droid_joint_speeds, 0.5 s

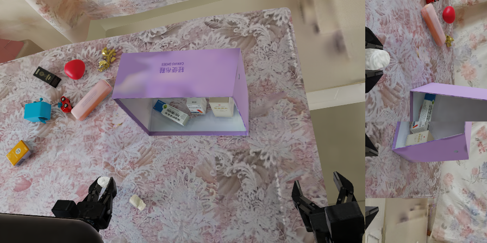R joints 21 -87 59 -129 -42 -31 -45, 252 -270 170, 85 23 -47, 26 -96 0, 69. L joints 8 64 -76 -107 40 -37 56, 237 265 64, 89 0 -46, 0 -100 0, 29. Camera 155 -198 890, 29 28 -91, 8 -96 -27

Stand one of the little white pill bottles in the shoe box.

[0.00, 0.00, 0.00, 0.00, 0.00, 0.00, 0.00, 0.35, -0.07, -0.07, 0.01, -0.07, 0.01, 0.17, 0.03, 1.00]
